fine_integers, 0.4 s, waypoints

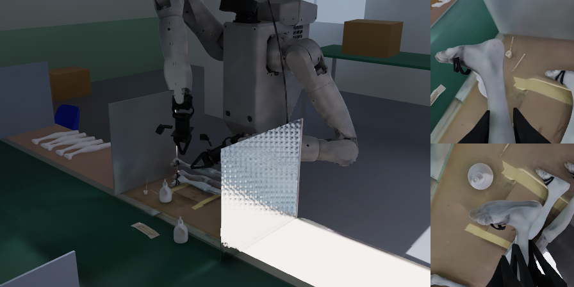R 428 -49 197, -2 -6 -100, -87 -50 5, 0. L 379 -37 123, 62 -64 -45, -79 -46 -41, 22. Camera 1650 1199 868, -71 -62 -34, -66 75 0
42841,-4858,19723,26664,-15419,116,0,37851,-3659,12317,20356,-15200,15339,2211

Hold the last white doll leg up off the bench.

42840,-4858,19722,26668,-15414,114,0,37884,-3776,12633,20417,-15139,15424,0
